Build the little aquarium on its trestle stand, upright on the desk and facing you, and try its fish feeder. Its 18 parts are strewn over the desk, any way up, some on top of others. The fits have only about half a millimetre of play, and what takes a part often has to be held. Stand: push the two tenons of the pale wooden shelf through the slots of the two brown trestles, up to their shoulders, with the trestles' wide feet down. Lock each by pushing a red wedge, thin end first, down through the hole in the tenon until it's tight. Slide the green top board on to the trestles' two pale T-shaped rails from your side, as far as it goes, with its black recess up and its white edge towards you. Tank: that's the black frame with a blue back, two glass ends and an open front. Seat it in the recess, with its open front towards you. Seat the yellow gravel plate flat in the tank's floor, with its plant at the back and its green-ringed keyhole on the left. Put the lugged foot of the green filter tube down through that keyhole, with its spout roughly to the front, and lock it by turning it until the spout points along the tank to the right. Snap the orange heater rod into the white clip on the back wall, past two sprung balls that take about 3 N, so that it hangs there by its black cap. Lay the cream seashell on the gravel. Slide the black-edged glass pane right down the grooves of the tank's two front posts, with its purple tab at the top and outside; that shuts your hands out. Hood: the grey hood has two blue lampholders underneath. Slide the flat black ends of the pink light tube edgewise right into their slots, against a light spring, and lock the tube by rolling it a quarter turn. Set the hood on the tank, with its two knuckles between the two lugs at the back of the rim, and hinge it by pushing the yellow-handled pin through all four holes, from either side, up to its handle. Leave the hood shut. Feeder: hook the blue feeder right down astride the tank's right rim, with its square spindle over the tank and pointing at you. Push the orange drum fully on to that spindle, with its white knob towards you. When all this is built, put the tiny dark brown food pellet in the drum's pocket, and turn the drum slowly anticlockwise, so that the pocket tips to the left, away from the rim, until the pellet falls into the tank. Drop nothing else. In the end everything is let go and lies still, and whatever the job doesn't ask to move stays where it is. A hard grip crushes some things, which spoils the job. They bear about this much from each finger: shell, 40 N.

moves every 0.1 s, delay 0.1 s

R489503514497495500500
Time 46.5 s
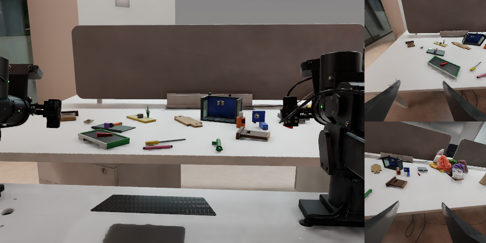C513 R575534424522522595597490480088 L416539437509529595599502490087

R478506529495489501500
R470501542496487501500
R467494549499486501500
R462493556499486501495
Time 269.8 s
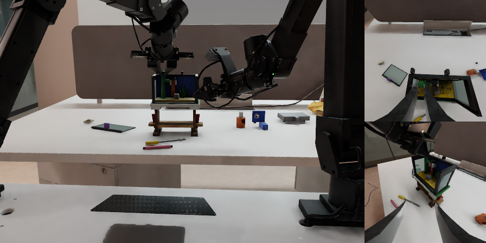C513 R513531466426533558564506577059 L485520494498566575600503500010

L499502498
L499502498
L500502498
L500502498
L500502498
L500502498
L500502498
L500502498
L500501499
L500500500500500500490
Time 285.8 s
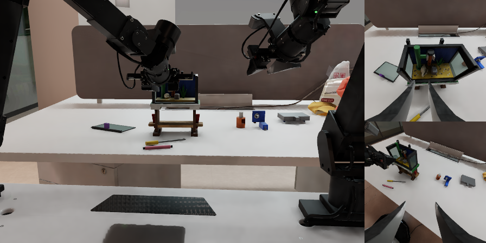C513 R546514447463557573589500546059 L484528477509552585599501489027

L461499483486514513500
L451511497483513515500
L451519505482511514500
L455523512482510511505
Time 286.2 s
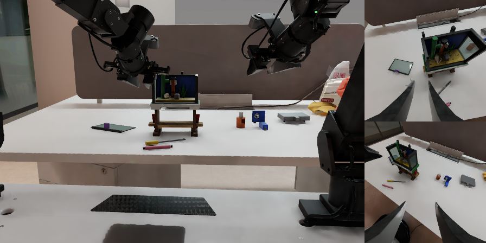C513 R546514447463557573589500546059 L470528474512565575596510476027

L458521516483509507505
L461523518483509504500
L461526518484509503500
L466526518486508500500
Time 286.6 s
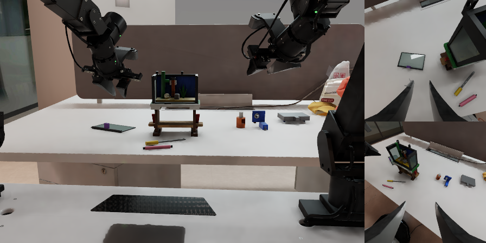C513 R546514447463557573589500546059 L451536483512581557593511465031

L470526518487507499500
L478526516490507497500
L483526515492507497500
L491524512494506497500
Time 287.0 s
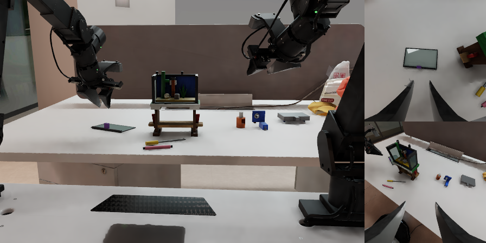C513 R546514447463557573589500546059 L440546491517587546591504459031

L496521511496505497500
L501517508497503498500
L504514508499503498500
L505510506
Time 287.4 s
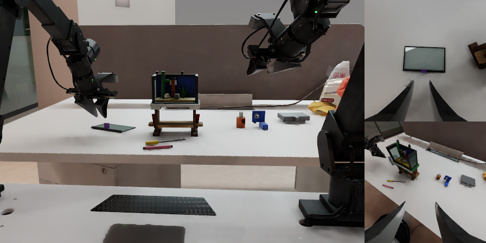C513 R546514447463557573589500546059 L438553494519589542590501456031

L505507505
L505505503
L504504502
L504503502
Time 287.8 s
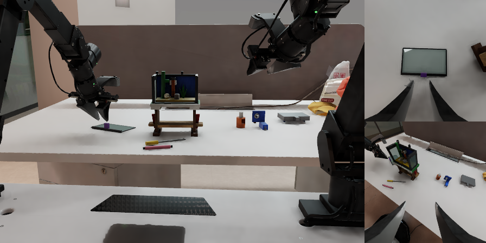C513 R546514447463557573589500546059 L438555496520589542590501456031

L504503501
L503502500
L503501500
L503501500
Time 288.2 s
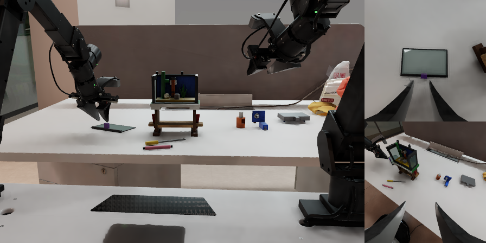C513 R546514447463557573589500546059 L438556496520589542590501456031

L503501500
L502501500
hold
hold
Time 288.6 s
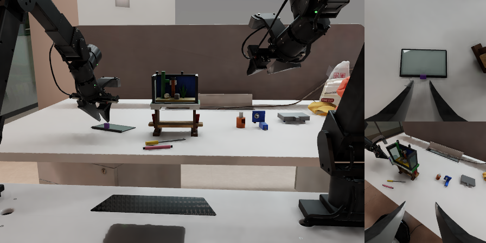C513 R546514447463557573589500546059 L439556496521588542589500455031

hold
L501503500
L503507501
L503508502
L503507504
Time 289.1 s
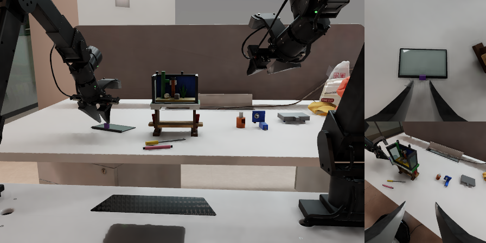C513 R546514447463557573589500546059 L439558496521589541589500455031

L502505504
L502505504
L502505505
L502504504
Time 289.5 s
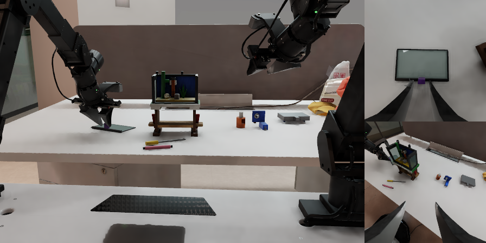C513 R546514447463557573589500546059 L440560497521589541589500454031

L502502503
L501501503
L501501503501500500469
L501500502500500500469
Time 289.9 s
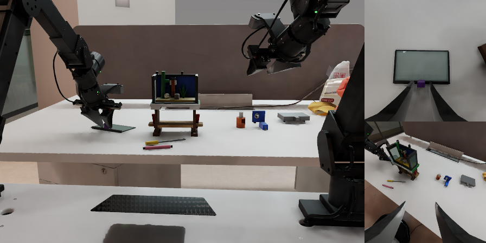C513 R546514447463557573589500546059 L441561498521589541589500454024

L500499501500500500482
L500499500500499500487
L500499500501499500487
L500499500501500500487
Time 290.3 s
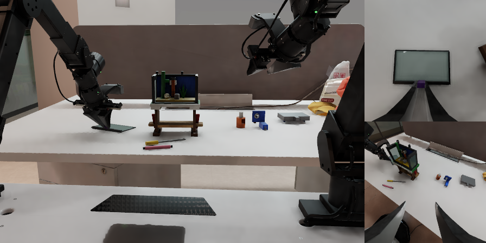C513 R546514447463557573589500546059 L441562498521589541589500454014

hold
hold
hold
hold
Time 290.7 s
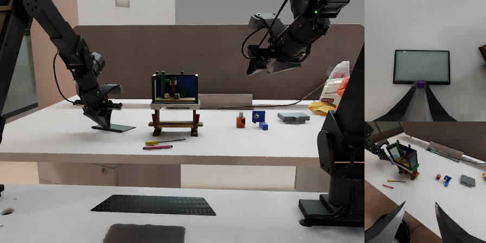C513 R546514447463557573589500546059 L441562498521589541589500454014

hold
hold
R493497502502496503500 L499491500
R486494505505493506500 L498483500
R475495508509486511500 L499474500
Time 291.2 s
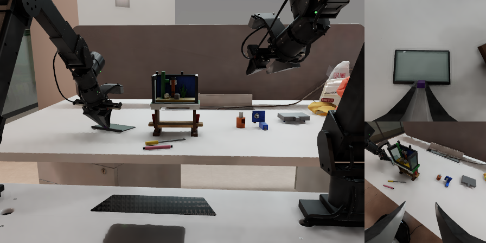C513 R545514448460555573588501548059 L440560497521589541589500454014

R468498510512481514500 L500469501501501500490
R466503510512479514500 L503455499503503502490
R468505510512480513500 L505442497506505503490
R474507508510484510500 L508430497508507504490
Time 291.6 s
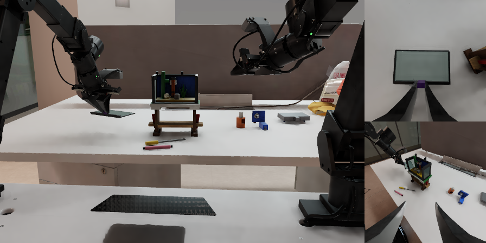C513 R535516452437539568575507566059 L441547498521588543588502453014

R479507505509487508500 L507427497509508505490
R486504503506491506500 L507428495509509506490
R490503501504493504500 L508429493509510507490
R493502500503495503500 L513430492512516513490
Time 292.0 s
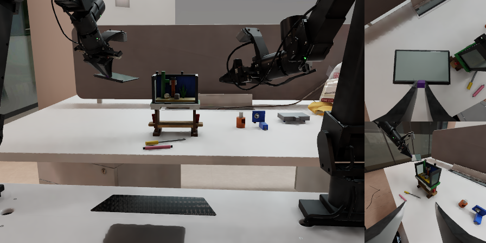C513 R528519454425527560564506577059 L445514497522582553581515444014

R494504499502496502500 L517431491514521518490
R496502499501497501500 L525442489517530528490
R497501498 L529454489518536537490
R498500498 L532474489517539543490
